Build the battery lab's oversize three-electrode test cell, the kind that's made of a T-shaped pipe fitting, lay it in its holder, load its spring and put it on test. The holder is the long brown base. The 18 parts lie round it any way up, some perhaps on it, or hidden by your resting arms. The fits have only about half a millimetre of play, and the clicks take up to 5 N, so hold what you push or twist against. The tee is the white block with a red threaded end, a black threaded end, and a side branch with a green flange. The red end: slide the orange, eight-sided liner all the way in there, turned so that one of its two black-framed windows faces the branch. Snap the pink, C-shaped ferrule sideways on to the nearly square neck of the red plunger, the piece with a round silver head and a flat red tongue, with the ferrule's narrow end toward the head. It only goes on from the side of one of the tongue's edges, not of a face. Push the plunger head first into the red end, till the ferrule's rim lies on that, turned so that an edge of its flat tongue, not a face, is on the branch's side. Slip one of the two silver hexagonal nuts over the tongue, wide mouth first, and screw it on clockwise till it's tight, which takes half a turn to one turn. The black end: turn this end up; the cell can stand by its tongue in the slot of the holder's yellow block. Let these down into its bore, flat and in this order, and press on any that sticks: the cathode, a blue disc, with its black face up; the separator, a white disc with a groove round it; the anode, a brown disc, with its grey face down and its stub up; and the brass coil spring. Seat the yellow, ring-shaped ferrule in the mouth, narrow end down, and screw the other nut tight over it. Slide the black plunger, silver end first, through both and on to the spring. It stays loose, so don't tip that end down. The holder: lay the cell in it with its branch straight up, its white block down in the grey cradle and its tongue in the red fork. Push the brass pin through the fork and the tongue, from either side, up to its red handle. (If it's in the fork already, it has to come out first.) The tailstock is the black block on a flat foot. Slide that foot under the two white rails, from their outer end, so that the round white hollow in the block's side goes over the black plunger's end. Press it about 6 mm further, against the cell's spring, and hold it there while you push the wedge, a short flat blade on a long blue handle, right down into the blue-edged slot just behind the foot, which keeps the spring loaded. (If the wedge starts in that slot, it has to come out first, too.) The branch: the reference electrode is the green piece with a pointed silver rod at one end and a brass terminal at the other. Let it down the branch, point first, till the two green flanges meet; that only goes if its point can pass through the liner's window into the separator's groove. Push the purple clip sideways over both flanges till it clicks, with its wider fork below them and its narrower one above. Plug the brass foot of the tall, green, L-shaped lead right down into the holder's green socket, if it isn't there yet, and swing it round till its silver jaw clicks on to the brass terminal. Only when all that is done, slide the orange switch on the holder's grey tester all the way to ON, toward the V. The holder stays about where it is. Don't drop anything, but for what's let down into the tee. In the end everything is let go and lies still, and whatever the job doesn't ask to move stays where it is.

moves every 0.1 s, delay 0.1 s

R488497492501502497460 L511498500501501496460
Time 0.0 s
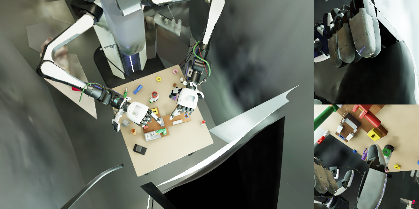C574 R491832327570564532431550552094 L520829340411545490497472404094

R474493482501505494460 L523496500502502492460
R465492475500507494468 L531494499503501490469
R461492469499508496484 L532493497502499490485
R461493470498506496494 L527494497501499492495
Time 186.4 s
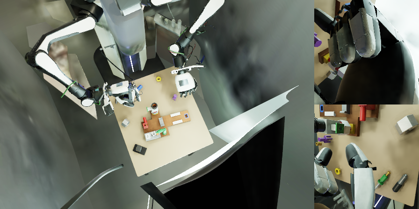C574 R474829347551586508424550459025 L540851373472596492519498402025

L514506504501500497500
L510506502501501497500
L505506500
L503506500500501498500
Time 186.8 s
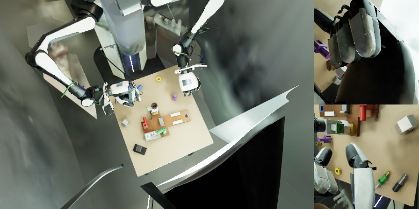C574 R474829347551586508424550459025 L545854376474597495520500402025

L502506500501501498500
L500506499
L500505498500502500500
L501505498501502499500
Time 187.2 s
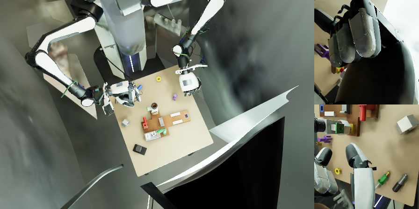C574 R474829347551586508424550459025 L546857378476597497519502402025

L501502497
L499500496
L498499496
L499498496
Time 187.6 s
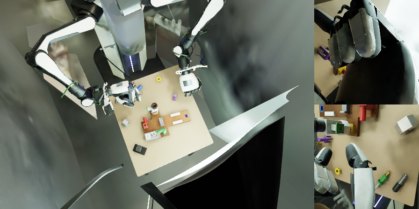C574 R474829347551586508424550459025 L546859378476597498519503402025

L499498496
L499498496
L499498497
L499499498
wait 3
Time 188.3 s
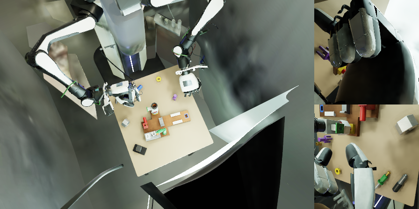C574 R474829347551586508424550459025 L546859377476597498518502402026

hold
L495501497
L491502495
L488503495
L489503495
L493503497499500501500
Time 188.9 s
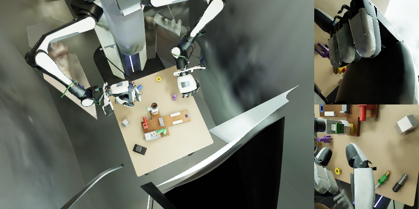C574 R474829347551586508424550459025 L544859376476597498518502402026

L494502498
L494502499
L493503500
L492503500
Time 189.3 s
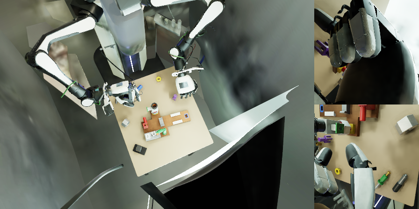C574 R474829347551586508424550459025 L541860375476597497518501402026

L495501500500500500479
L498500500500500500479
L500500501500500500489
hold
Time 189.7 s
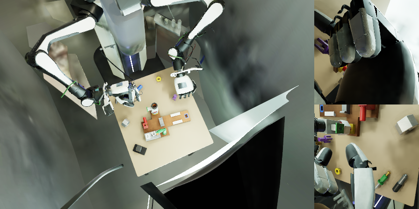C574 R474829347551586508424550459025 L540860375476597497518501402014

hold
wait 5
L499487499
L498473499
L489461490496499503500
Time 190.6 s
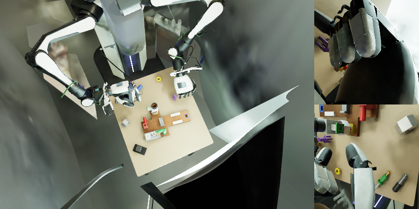C574 R474829347551586508424550459025 L539858375476597499517503402014

L482457483493498506500
L472459477492499508500
L467462473492500509500
L464464471493502509500
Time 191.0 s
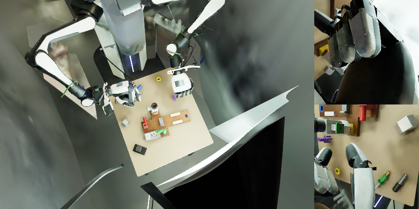C574 R474829347551586508424550459025 L532844370470595492519498402014

L461465471494504509500
L459467470495505509500
L459468469496505508500
L464472470497505506500
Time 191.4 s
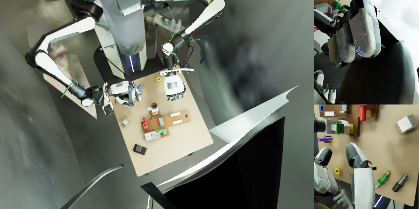C574 R474829347551586508424550459025 L519832360459590488516495401014

L466475473498505504500
L470479477499505503500
L471482478500505503500
L474485480501504502500
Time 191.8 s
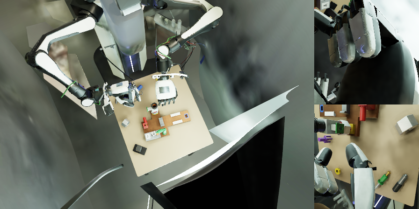C574 R474829347551586508424550459025 L508823351454588490511495401014

L478487482501503501500
L481489485501503501500
L484491489
L489498492500502501500
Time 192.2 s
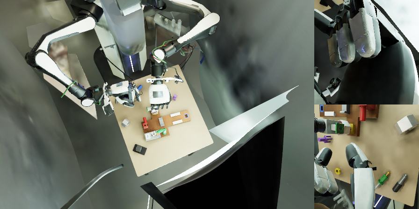C574 R474829347551586508424550459025 L501820346453588494507497400014

L492503494
L494506495
L495507496501501500500
L494506496
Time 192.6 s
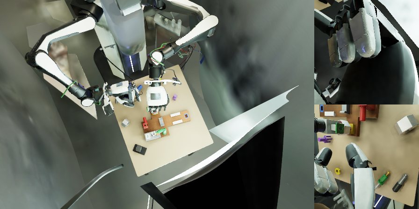C574 R474829347551586508424550459025 L498820344452588495506497400014

L495506496
L496505497
L497503499
L498501499
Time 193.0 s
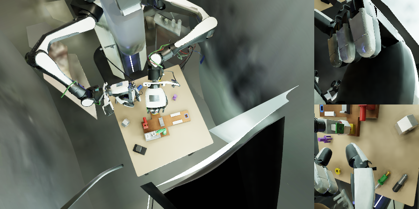C574 R474829347551586508424550459025 L497822343452588496505498400014

hold
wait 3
L500502499501501500500
L501505499
L501506500
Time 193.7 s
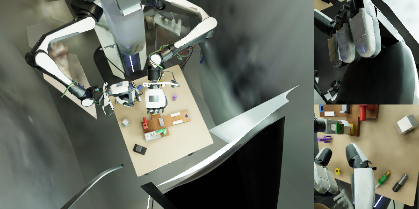C574 R474829347551586508424550459025 L497823342452588496505498400014

L502506501
L501505500501500494500
L500504500501499488500
L496503500500500488500
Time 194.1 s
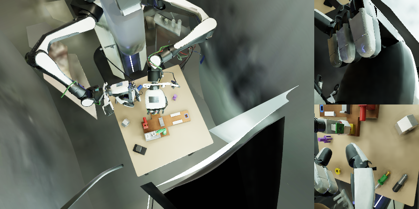C574 R474829347551586508424550459025 L498825343456590497505499400014

L493503500500501490500
L494504501501501491500
L496504500501500492500
L496502500501500495500
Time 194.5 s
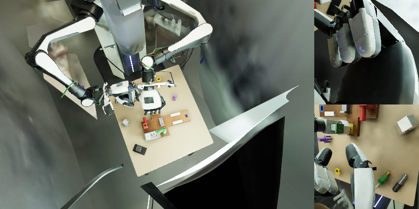C574 R474829347551586508424550459025 L497826343469595497505499400014

L497501500
hold
hold
hold
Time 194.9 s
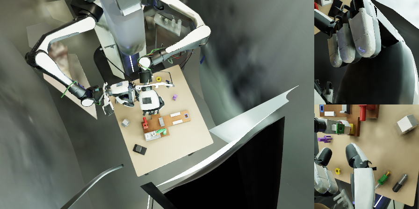C574 R474829347551586508424550459025 L496826342472596498505499400014

hold
L500500500500500500520
L500500500500500500520
L500500500500500500511
L500500500500500500508
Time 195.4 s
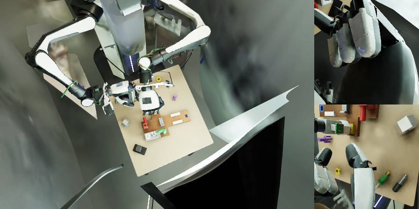C574 R474829347551586508424550459025 L496826342473596498505499400020

L500500500500500500506
L501500500500500500505
L500500500500500500505
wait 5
R497504495494497505525 L500485502499501501516
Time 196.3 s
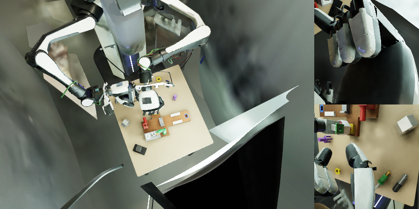C574 R474829347551586508424550459025 L496826342473596498505499400023

R494507491489495509525 L500471504498502501516
R493506486486495511519 L502463506494508502512
R492504484485495511512 L505464509492513503508
R493504484485495510509 L508472516492516503506
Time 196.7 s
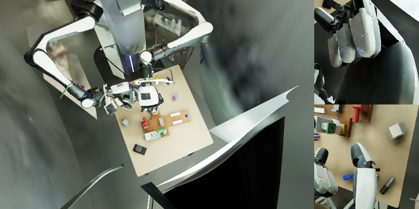C574 R471832345540592500422534447043 L495817344472596497496495400033

R493504484485495510507 L510478520492516503505
R493505485485495510505 L512484523492516502500
R494504486485495510505 L513487525492516501500
R494505486486495510500 L514494528493516500500
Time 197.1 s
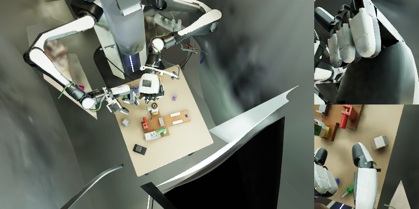C574 R468836341526595485425510435046 L496809351469595494471485405035

R494504486486495510500 L514499530494516500500
R494504487486495510500 L515511531497515498500
R495503487486495509500 L516520532499514497500
R498501491491497505500 L513517523501509498500
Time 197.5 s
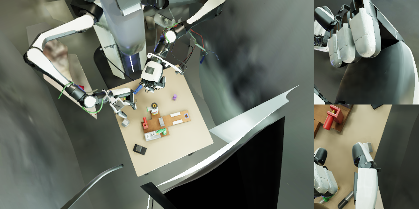C574 R465839336513594468431485430046 L499809362470595494448479417035

R499501494492497504500 L512520520503507498500
R498504494491496506500 L510526519504509497500
R498504495491496507500 L508528520505509497500
R499503494492496506500 L509530518506508497500
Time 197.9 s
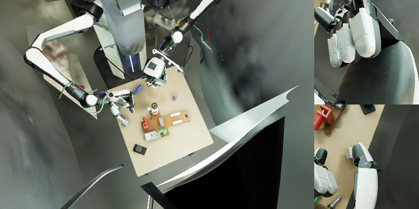C574 R463841333506590457436470429046 L502818370474597501435484425035

R499503494491496506500 L508533517507509497500
R499503494491496506500 L508534517508510497500
R499506495493496505500 L508535515509510497500
R498510497495497504500 L507536515509510498500
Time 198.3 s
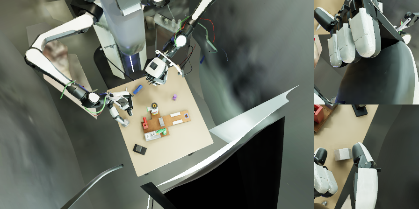C574 R461842330500584446443456430046 L504830376479597512425492434035

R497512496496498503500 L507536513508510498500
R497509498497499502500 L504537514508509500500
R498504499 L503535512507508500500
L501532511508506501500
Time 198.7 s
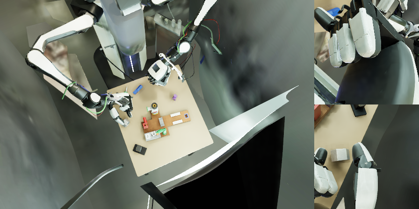C574 R460845329499582442446451431046 L507843381483596523418499443035

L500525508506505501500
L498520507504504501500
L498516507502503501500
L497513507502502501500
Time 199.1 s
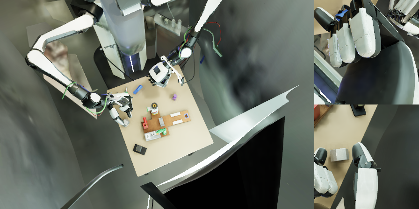C574 R460845329499582442446451432046 L507852384484594530414502448035

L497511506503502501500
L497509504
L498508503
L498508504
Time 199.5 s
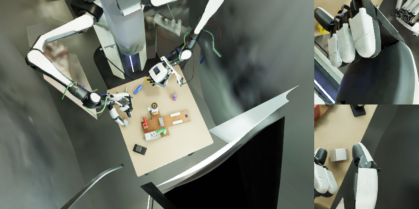C574 R460845329499582442446451432046 L506855385484593532413503450035

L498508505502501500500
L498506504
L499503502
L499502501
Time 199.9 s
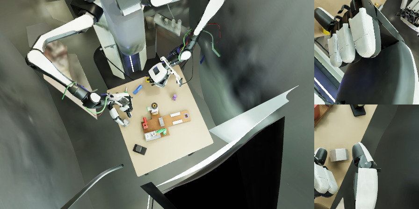C574 R460845329499582442446451432046 L506858386485593533413503451035

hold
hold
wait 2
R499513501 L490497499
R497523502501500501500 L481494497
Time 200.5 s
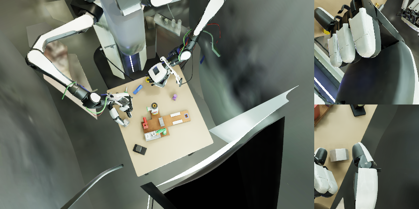C574 R461846329499581442446451432046 L506858387485593534413504451035

R496524503 L480493497
R495519500 L478495499500501502500
R494516498 L481498500501499503500
R493515497 L483499500501499503500
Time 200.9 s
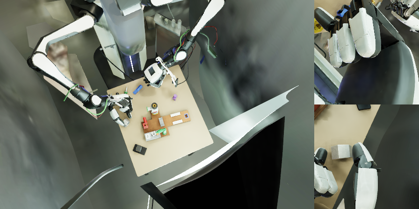C574 R459853330499582442447451431046 L500857386484593534413503450035

R494511498 L487499501
R497507498 L489500501500500502500
R498504499 L490500500500499502500
R498503499 L490501501501499503500
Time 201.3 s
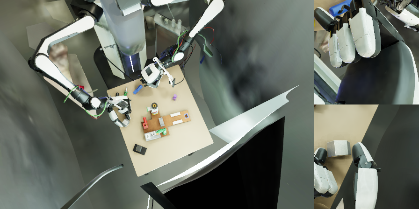C574 R458857329498582443447451431046 L496856385481592534414501449035

R498503499 L490501502501499502500
R498503499 L490502502501499502500
R499503499 L491501503
R499502499 L494501503
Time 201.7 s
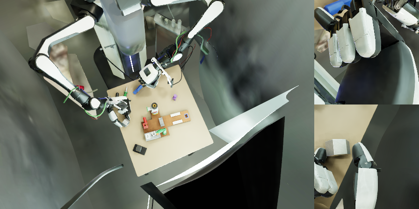C574 R457858329498582443447451431046 L492857385478591534415499447035

L497500502
hold
hold
hold
hold
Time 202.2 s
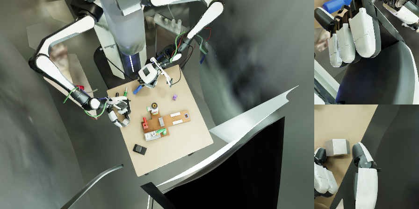C574 R457858329499582443447451431046 L491857386477591535415499447035

hold
hold
R501501499500500500496 L496504502
L494506504
L492507507
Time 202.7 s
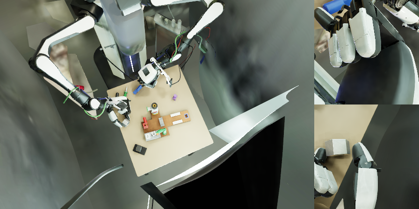C574 R457858329499582443447451431046 L491857385478591534415499447035

L492506507502501502500
L494504505
R501501499499500500495 L496504503
R501502499499500500495 L496505504
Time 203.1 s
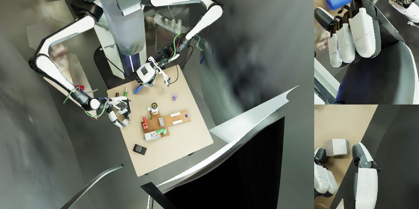C574 R457858329499582443447451431046 L488860388477590536415499448035

R501503498 L496506505
R501502498 L497504504
R500501498500500500484 L498502502500500500476
R500501497499501500484 L499500500499500500476
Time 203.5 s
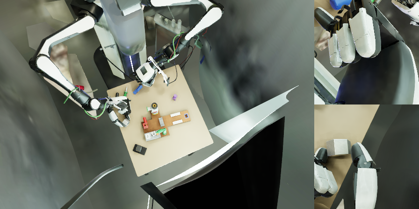C574 R457858329499582443447452430042 L488861390477590536415499448035

R500500497499501500489 L499500500500500500485
R499500499500500500492 L499500500500500500493
R499500500500500500492 L499499500500500500494
R500500500500500500492 L500499500500500500494
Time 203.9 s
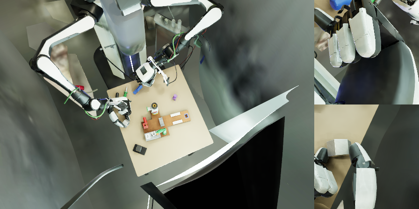C574 R457859328499582443447451431037 L488862389477591535415499447025

L500500500500500500504
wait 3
R501486501 L501484498
R503473502501500499490 L502469496
R506471504504501494490 L504460490495499499500
R509476505507504491490 L507460487493498498500
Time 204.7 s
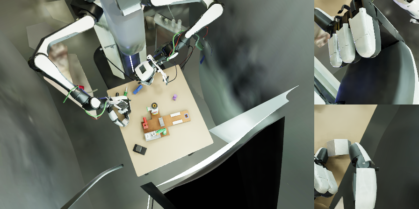C574 R457856329497583444447451430037 L486857390477590538414499448024

R507483506508505492490 L506463489494497498500
R508485508508504492490 L506463485493496498500
R509485509508503492490 L506463484494495498500
R508485509508503492490 L506464484494496498500
